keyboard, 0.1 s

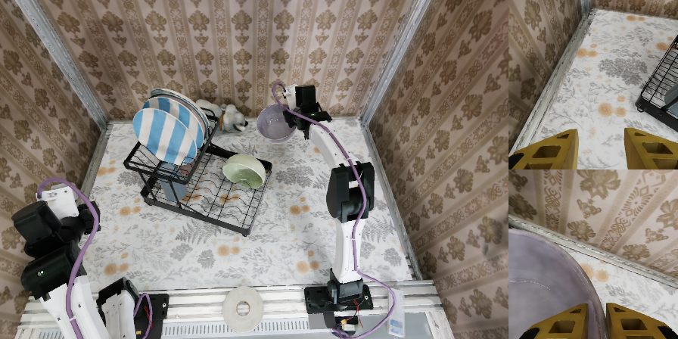R 154 724 745, -9 59 80, 92 -27 30, 10. L -433 654 316, -28 55 79, 94 0 34, 30. Camera 924, 1 83 56, 100 -1 0

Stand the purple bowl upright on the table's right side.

R> d5 f6 w3 k1 e1 j1 x10 L> x1
